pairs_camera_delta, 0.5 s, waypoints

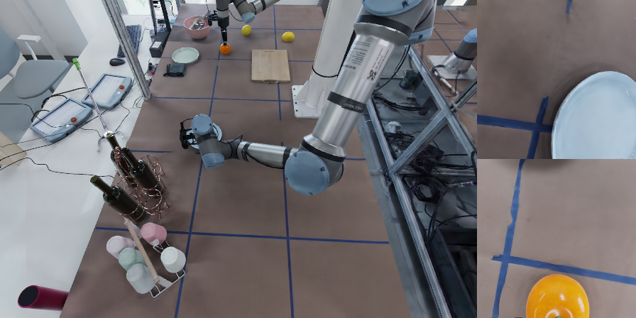R -95 -797 1671, 2 56 83, -12 -82 56, 88. L -158 -73 1184, -8 17 98, -19 -97 15, 88. Camera 1001, -1 -56 -83

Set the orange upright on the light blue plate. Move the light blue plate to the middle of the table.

R: position x=+0 y=+10 z=-2 rotation rx=-0.2 ry=-0.1 rz=+0.1 | L: position x=+0 y=+0 z=+0
